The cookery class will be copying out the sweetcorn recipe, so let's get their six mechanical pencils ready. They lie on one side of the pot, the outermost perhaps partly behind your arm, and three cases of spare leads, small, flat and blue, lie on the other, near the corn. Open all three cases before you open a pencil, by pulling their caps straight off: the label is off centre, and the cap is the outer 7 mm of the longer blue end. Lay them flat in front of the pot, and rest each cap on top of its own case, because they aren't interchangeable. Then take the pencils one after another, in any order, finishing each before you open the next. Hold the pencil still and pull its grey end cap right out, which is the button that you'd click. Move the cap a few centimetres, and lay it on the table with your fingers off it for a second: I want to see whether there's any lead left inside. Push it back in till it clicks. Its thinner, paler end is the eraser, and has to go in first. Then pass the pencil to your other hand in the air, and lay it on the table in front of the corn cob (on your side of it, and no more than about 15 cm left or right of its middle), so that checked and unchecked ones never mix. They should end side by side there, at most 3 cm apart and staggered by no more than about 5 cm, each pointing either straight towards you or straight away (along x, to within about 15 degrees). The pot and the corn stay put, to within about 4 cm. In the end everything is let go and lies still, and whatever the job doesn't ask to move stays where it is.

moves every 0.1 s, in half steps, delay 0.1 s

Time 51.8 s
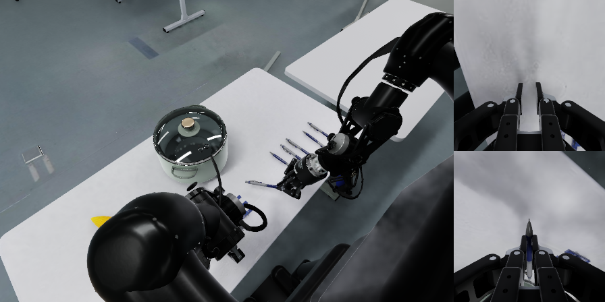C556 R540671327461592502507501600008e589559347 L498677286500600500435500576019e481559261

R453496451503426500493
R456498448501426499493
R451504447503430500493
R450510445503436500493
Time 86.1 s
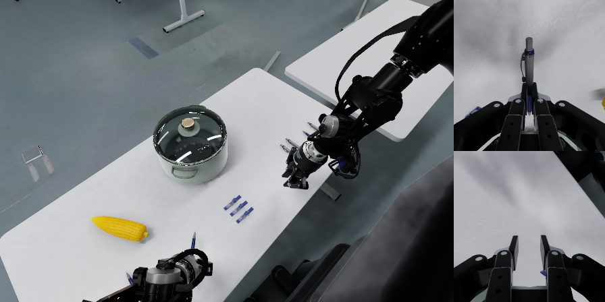C556 R548666336473596504513499599029e597553348 L472669274498594534400499495008e462556221

R566510559503564511500 L423502453500436500493
R566510562504562513500 L418502453500436500493
R568512562504558510500 L416508451500442500493
R573514563504556507500 L415514453501448501493
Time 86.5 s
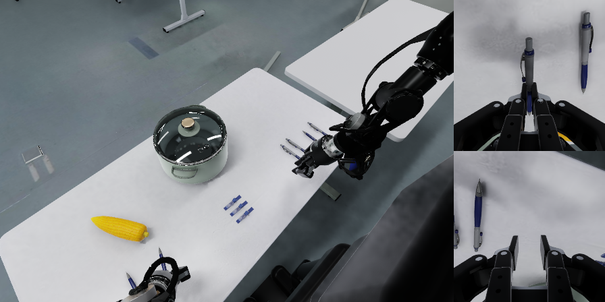C556 R559667347469593518550500587029e610556351 L459670266485594530410500456008e461557214

R563518556504542507500 L437532464500462503493
R556522549504530504500 L462546476499474501493
R534526531503516500500 L490542490499490499493e500538506
R517528511 L500530497e501530501
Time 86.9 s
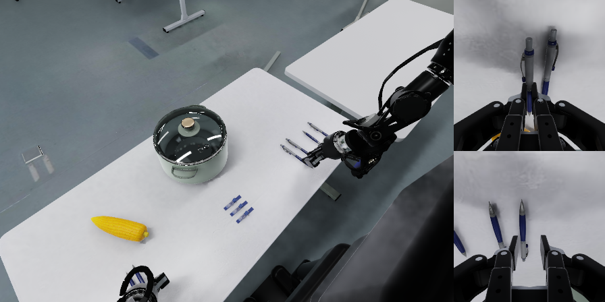C556 R570671358471591530571500570029e618560351 L447677260477594526424499435008e461562212

R506520500 L501516499
R503508497 L503506500
hold
hold
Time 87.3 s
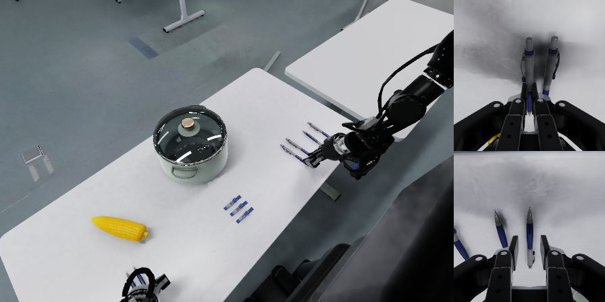C556 R571674358472591530572500570029e617562351 L448679259477594526424499435008e461564212

hold
R500512500 L501500501500500500514
R500524500 L501500501500500500506
R500526500
R500524497
R499514499 L500482500
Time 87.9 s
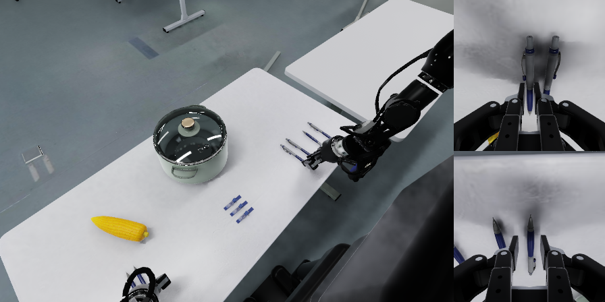C556 R571678359472591530572499570029e616564351 L448679259477594526424500435014e461563212

R499508499 L500462500
R497504500499500501470 L496458501
R500502500499500501470 L494466503
R500500500500500500483 L496480501
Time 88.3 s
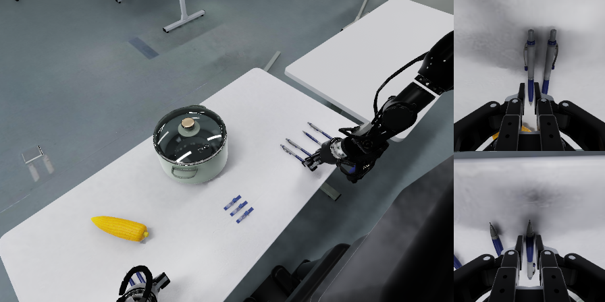C556 R571679358472591529572500570013e615566351 L448673259478594525424500435014e461561210

R501500499500500500492 L494492500
R501500501500500500492 L497498497
R500500500500500500492
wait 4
R499478499500498500493 L516492510500504500500
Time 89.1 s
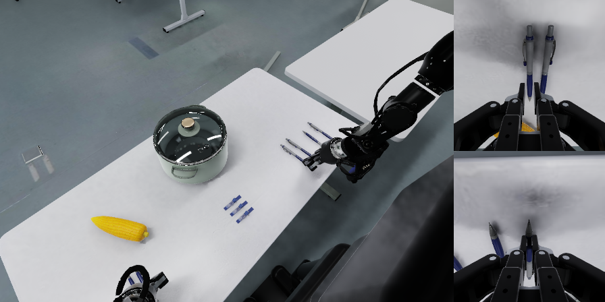C556 R570679358471591529572500570008e616565351 L448672259477594526424499435014e461559209

R497458497501494499493 L533486518499506499500
R470452476503478500493 L555490529496528496500
R449460452501464501493 L573496540493546493500
R434478436499450501493 L575500540489558494508
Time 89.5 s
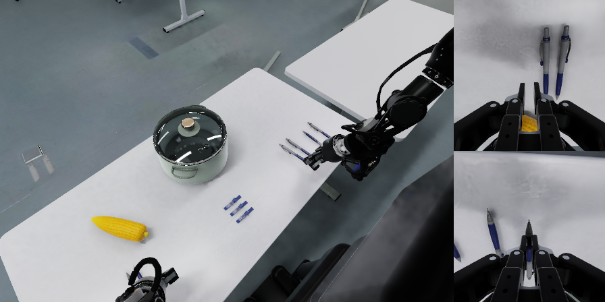C556 R566672353468591525561499579008e614561351 L458670264485595526414500450014e461558213

R431492433500444500493 L573500540487566496508
R433496431500440500493 L568498539487568496506
R437498433499438499493 L564498538486568497500
R439498440500438500493 L561500538484568502500
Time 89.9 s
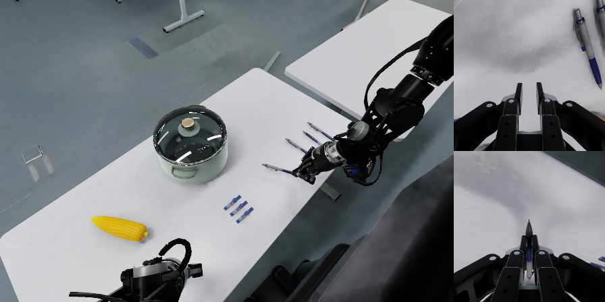C556 R554671339462592509523500597008e605559350 L472670271499598520400500496021e462557224

R436498440500436500493 L563500539484570502500
R437498438501436499493 L565500539486570503500
R437498438501436499493 L565500539487570507500
R436498434500438500493 L571502539487566507500e556484608
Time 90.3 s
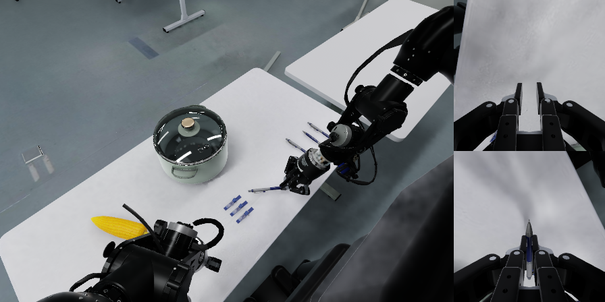C556 R542671326462592491478500597008e593558348 L485670278504600508411500545021e468555241

R434498433501440501493 L574506539489564509500e572482612
R433504431503446500493 L560520536492552509500
R433510431501450499493 L548534528493540507500
R451526447500464500493e453536474 L527538512497520503500
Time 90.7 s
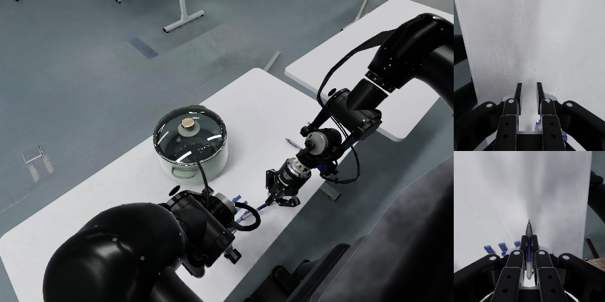C556 R529672313469592478442500582008e581560343 L496673286500600501433499574021e477555257

R470540468500478500493e474550486 L513536501
R494542483500492497493 L500522497
R498530490 L501510499e510502510
R501514496 L501502501e510496510
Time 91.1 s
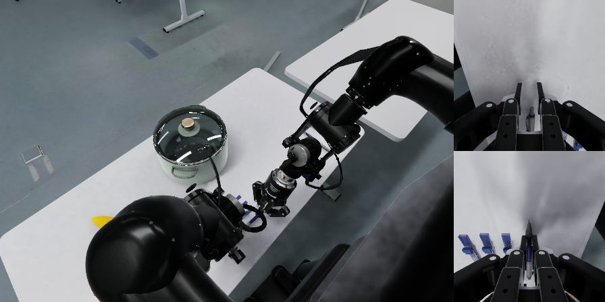C556 R525678309471592476435499576008e576566340 L498678285501600500435501576021e480559261

R501504499 L499500504
hold
hold
hold
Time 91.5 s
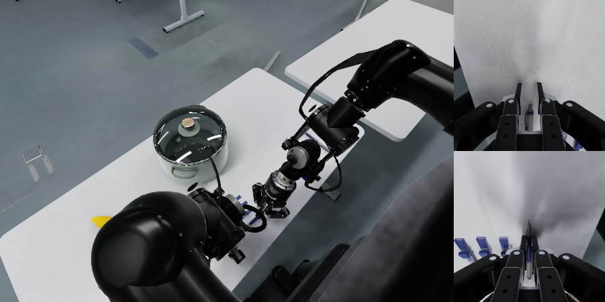C556 R525679309471592476435499576008e575567339 L498677286500600500435500576021e482559262

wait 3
L513508513
L526516525
L531514525
L528508520
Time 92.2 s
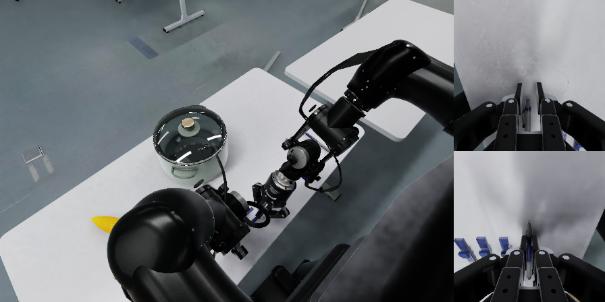C556 R525679309471592476435499576008e575567339 L500679289500600501435499576021e484561263

L517502508
L509500503
L503500500499500501479
L503500500499500501479
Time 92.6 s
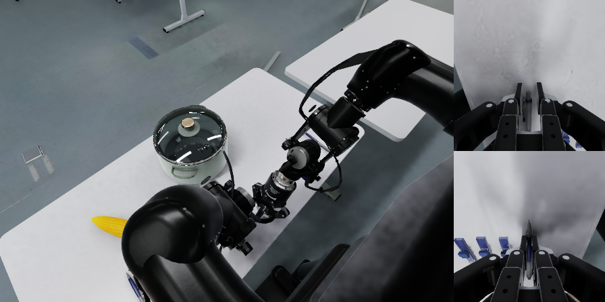C556 R525679309471592476435499576008e575567339 L503680291499600500435500576012e485562265

L503500500500500500489
hold
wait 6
L490498490
L477498480
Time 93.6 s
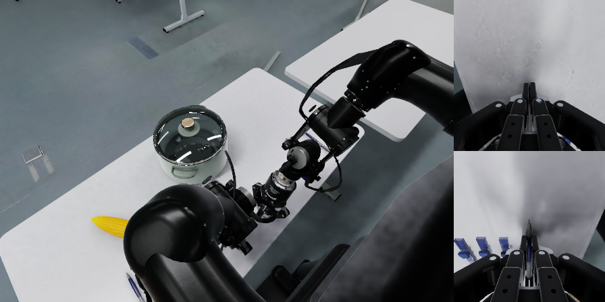C556 R525679309471592475435499576008e575567339 L503680290500600500435499576005e485562264

L467498471
L463498469
Re514512508 L467498473
Re516514510 L470502476
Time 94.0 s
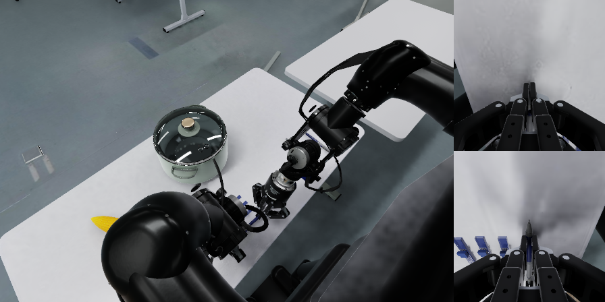C556 R525679309471593476434499575008e576567340 L498680285500600500435500576005e482561262

L477504483
R500500500503500497493 L484504487
L493502490
L494502492
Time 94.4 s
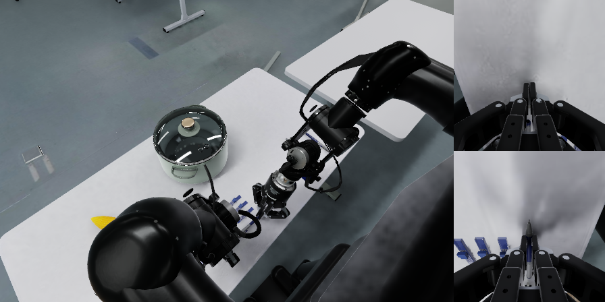C556 R525679309472593476435500576008e577568340 L495680284500600501435499576005e480560260

L494502494
L496502496
L497502494
L497502494
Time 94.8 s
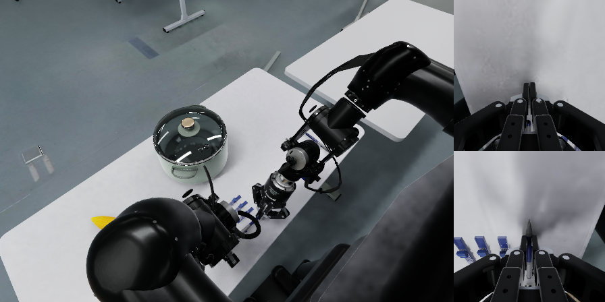C556 R525679309472593476435499576008e577568340 L495680283500600501435499576005e480560260

L497500497499500501517
L499500499500500500517
L499500499500500500513
hold
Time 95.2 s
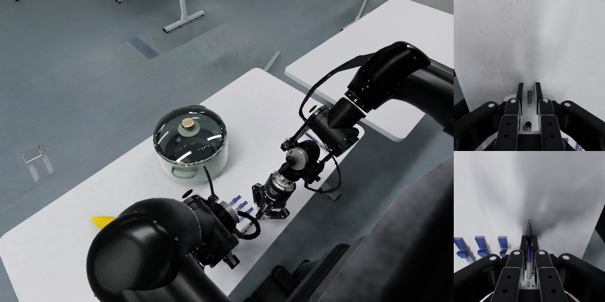C556 R525679309472593477435499576008e577568340 L494680283499600500435499576019e480560260

hold
hold
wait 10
L500500500500500500480
L500500500500500500480
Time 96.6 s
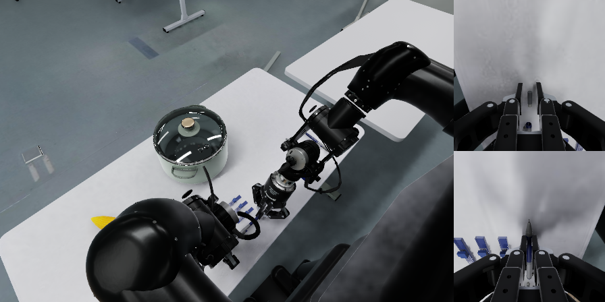C556 R525679309472593477435499576008e577568340 L494680283499600500435499576010e480560260

L500500500500500500490
hold
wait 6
L513498510
L524494518
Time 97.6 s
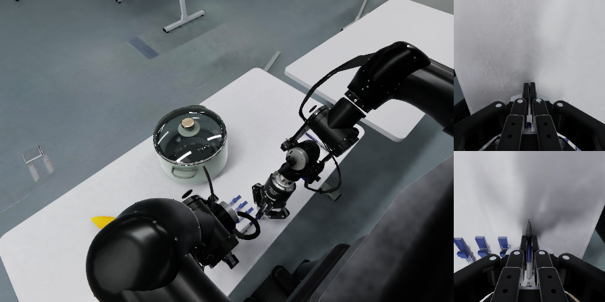C556 R525679309472593477435499576008e577568340 L495680283499600500435500576005e480560261

L529494525
L523496522
L517500517
L511500514
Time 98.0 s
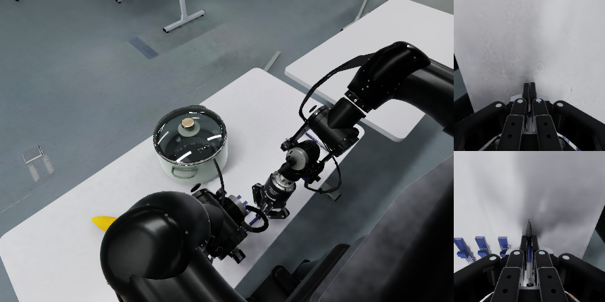C556 R525679309472593477435499576008e577568340 L499679286499600500435500576005e482561262

L506500508
L504500504
L503500503
L503500503
L503500503
L503500503
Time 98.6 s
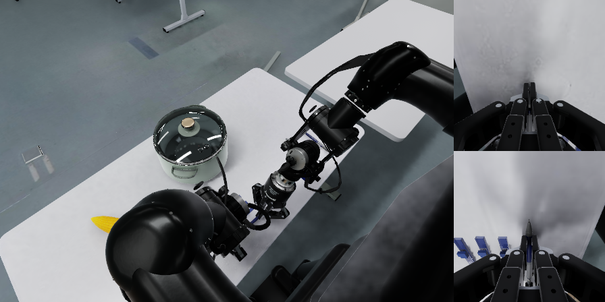C556 R525679309472593477435499576008e577568340 L500679287499600500435499576005e483561263

hold
hold
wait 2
L504498501
L506498503
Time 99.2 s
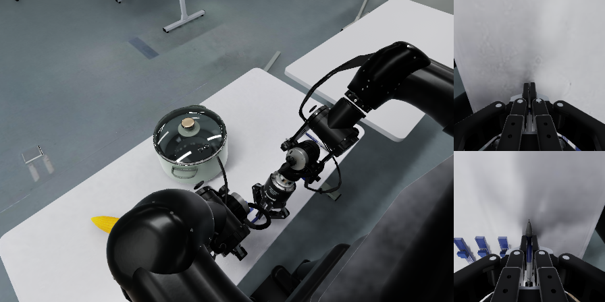C556 R525679309472593477435499576008e577568340 L500679287499600500435500576005e483561263

L506500506
L506500506
L507500507
L510500510
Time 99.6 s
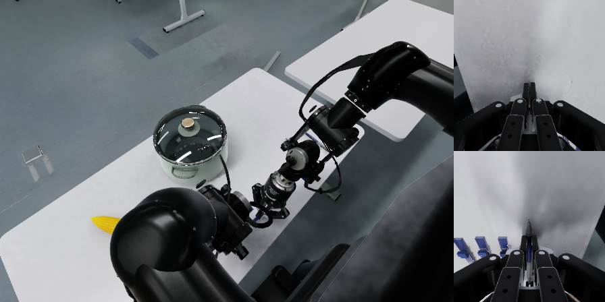C556 R525679309472593477435499576008e577568340 L501679288499600500435500576005e484561264

L510500510
L510500507
L511498508
L513498510
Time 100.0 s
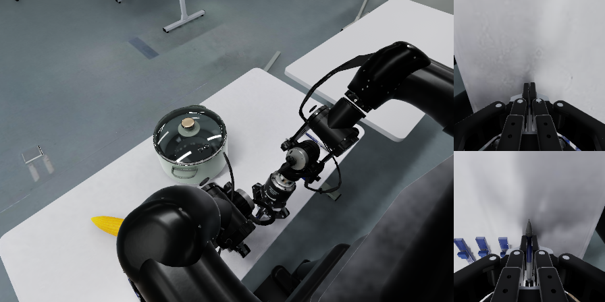C556 R525679309472593477435499576008e577568340 L502679289499600500435499576005e485562265

L510500510
L507500507
L504500504
L503498503
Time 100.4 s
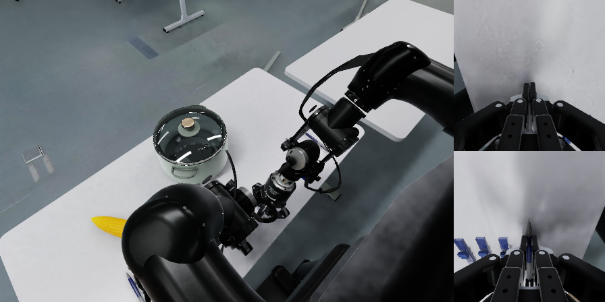C556 R525679309472593477435499576008e577568340 L503679290499600500435499576005e486562265

L503498503
L503500503
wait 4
L501498501500502500528
L501498501500502500528
L499500499500500500521
L494500500499500501505
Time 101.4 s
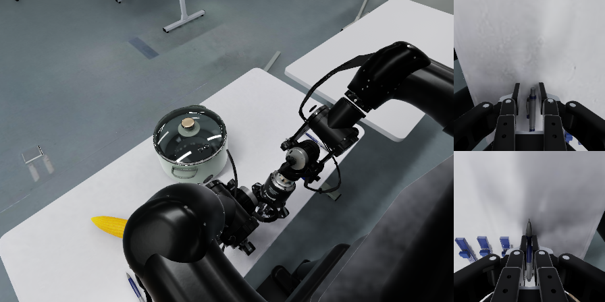C556 R525679309472593477435499576008e577568340 L504679291500600501435500576030e486562265

L494500497
L496502496
L497500497
R500482500 L497480497506500494500
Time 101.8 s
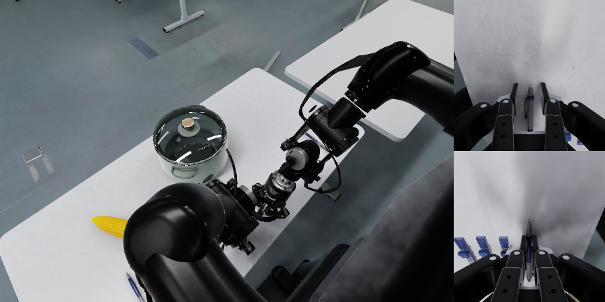C556 R525679309472593477435499576008e577567340 L504679291500600500435500576031e485560264

R500462500 L496458496511500489500
R484450496 L503442508517498480500
R476452490 L516438518522500474500
R474464486e499488499 L530458529524500473500
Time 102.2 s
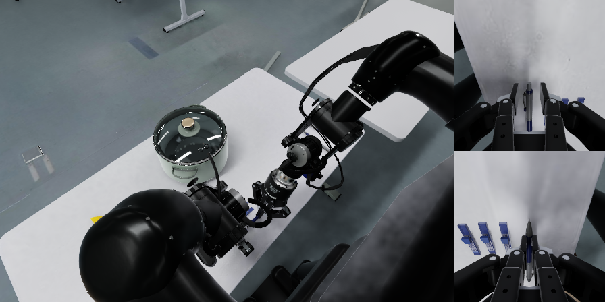C556 R523671307472593476435500576008e577563340 L506669292513599511436499577031e479555259

R477478486e499500499 L540478536521498476500
R490492493 L537498528513498481500
L524510518507500490500
L511510508
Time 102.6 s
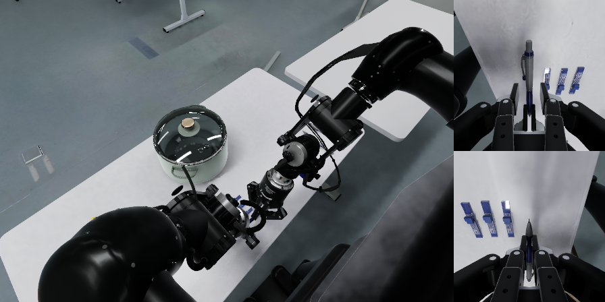C556 R521668305472593477434499575008e576562340 L512668298525594522435499576031e476555255

L507504501e494512494
L501500501501500499469e494508494
L500500500500498497469
L500500500499498499481
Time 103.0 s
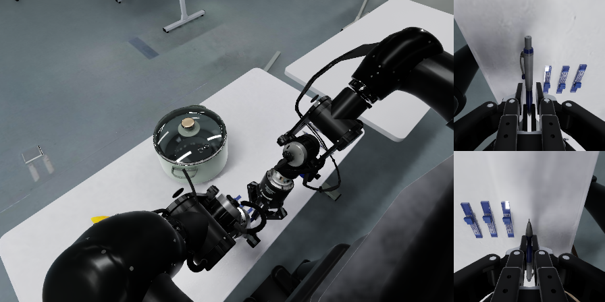C556 R521668305472593477434499576008e576562340 L513668298526594523436499577008e475557255

L500502500499498499493
L500502500500500500493
L500500500500500500493
hold
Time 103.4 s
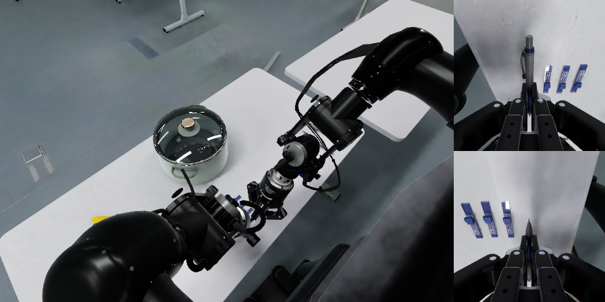C556 R521668305472593477435499576008e576562340 L513668299526594523435500576008e475557255

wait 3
R500500500500500500517
R500500500500500500517
R500500500500500500513
hold
hold
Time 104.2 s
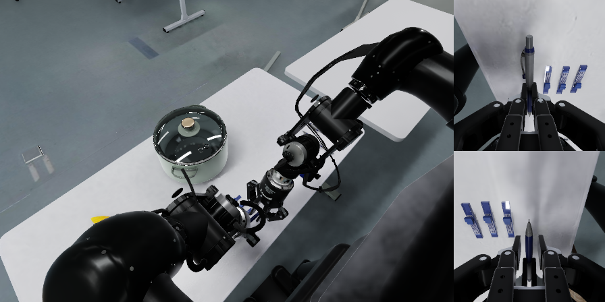C556 R521668305472593477435499576023e577562341 L513668298526594522435500576008e475557254

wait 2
R514488514 L481500485
R530474527 L464500471
R550474555500514500500 L435502455499482501493
R566480573499528501500 L420502450500468500493
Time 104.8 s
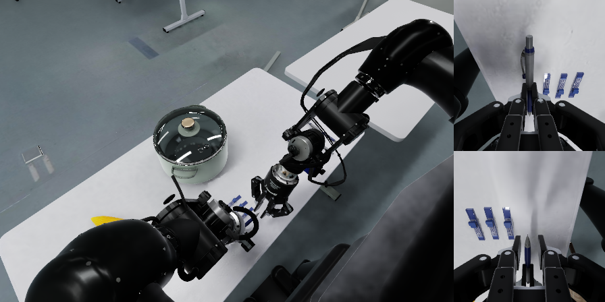C556 R526664310472593477437500577023e583559343 L506668294525594524433499574008e472556249

R573492583499544501507 L413504448500452500493
R570502580499554501507 L416502451499440499493
R570508574499558501500 L420502453499436499493
R570510571499560501500 L422504454499434501493
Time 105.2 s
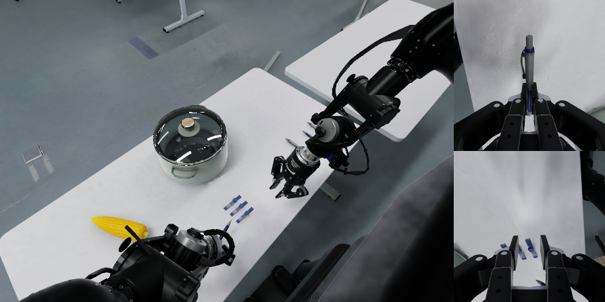C556 R540664326464593488467499595029e600557349 L489669284514594531409499542008e465555235

R570510569499562501500 L427502457500434500493e481514425
R569510567499564501500e585518505 L432500461501434499493e484514428
R569510567499564501500e581518501 L429502458499432499493
R570510566499564501500 L430502460500434500493
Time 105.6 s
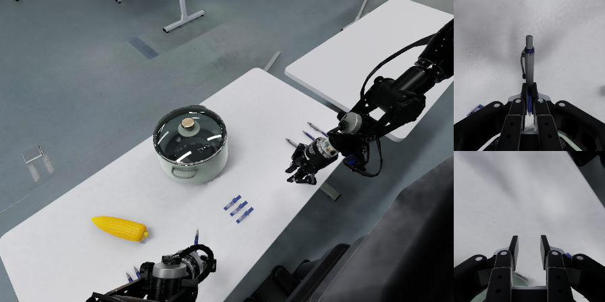C556 R552666340461592505512499599029e615559351 L474669276498594534400500495008e462557222

R571510567500562500500 L427502460500436500493
R569510570501560501500 L426502455500436500493
R570510571501556501500 L420508458501440501493
R573510574500554500500 L422518460500446500493
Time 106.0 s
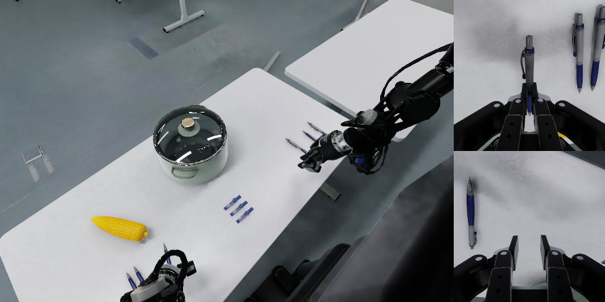C556 R566668354466592521552500585029e626561350 L460670268483594530413500451008e461559216

R564514569501542501500 L445534471500462500493
R557520562501530501500 L467546485500476500493
R537526534500516500500 L493542493499490499493
R519528515 L500528500
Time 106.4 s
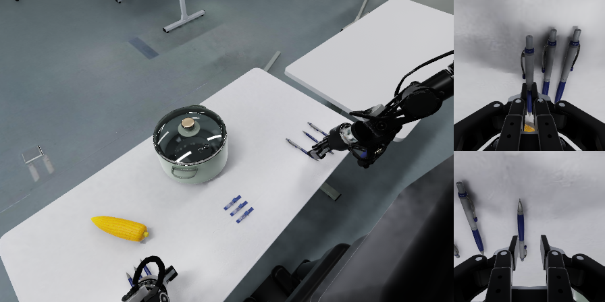C556 R577671366471591529571500571029e631562348 L452678263478594525424500435008e461563215

R504520499 L501514501
R501508499 L501504501
hold
hold
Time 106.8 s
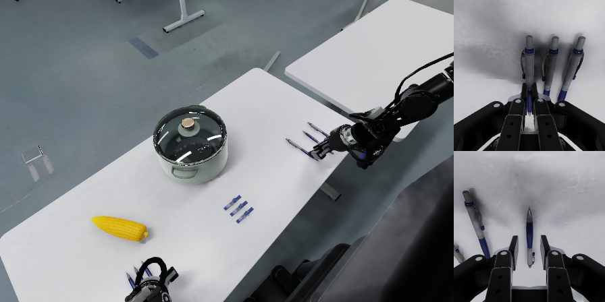C556 R577673366471591529571500571029e630564349 L452679263478594525424500435008e461565216

hold
R500512500 L500500503501500501514
R500524500 L500500503501500501506
R500528497
R499524496
R500516497 L500482500
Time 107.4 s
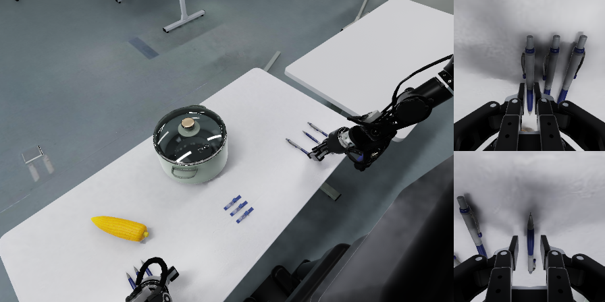C556 R577678366471591529571500571029e629566349 L452679264477594526424500435014e461564215

R500510497 L500462500
R499504499500498500470 L496458501
R499502499500498500470 L496466501
R500502500500500500483 L496482501
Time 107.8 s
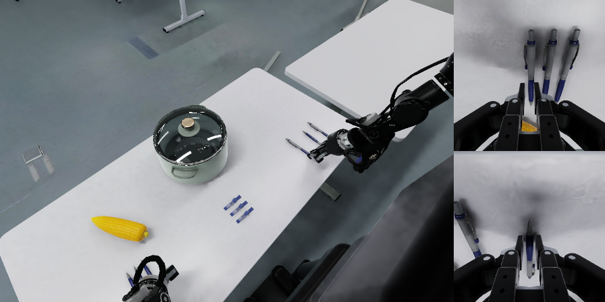C556 R577679366471591529570500571008e628567349 L453673263478594526424500435014e461561213

R501500499500500500493 L496492501
R501500499500500500493 L497496500
R501500499500500500493 L496498499
L496498499
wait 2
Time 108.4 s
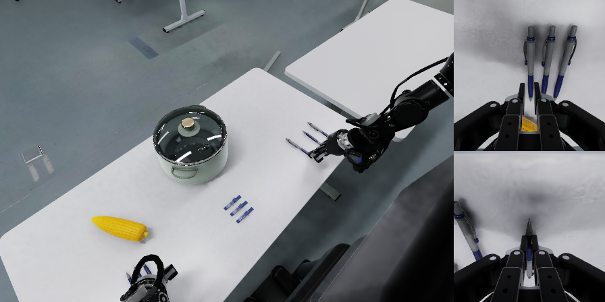C556 R577679366471591529570500571008e628567349 L452672263477594526424500435014e461560213

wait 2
R497478497500498500493 L516492507499504499500
R494456494500494500493 L530486515499508499500
R463452472500478500493 L553490526496528496500
R440462447503464500493 L568496533491546494500
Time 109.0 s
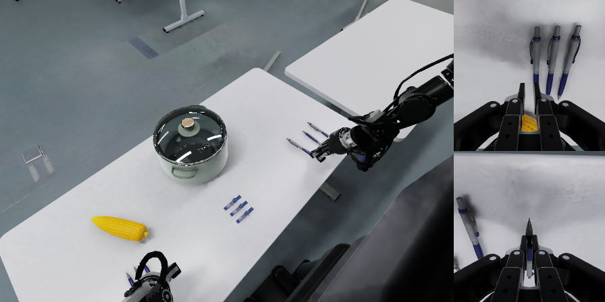C556 R575673363470592526565499576008e628564349 L458670266481595526419499442014e461559215

R424478429501452501493 L570498535489560494508
R423492422499446501493 L568500533487566493508
R424498423497442500493 L561500532484568496506
R426498424499438499493 L558500532484568499500
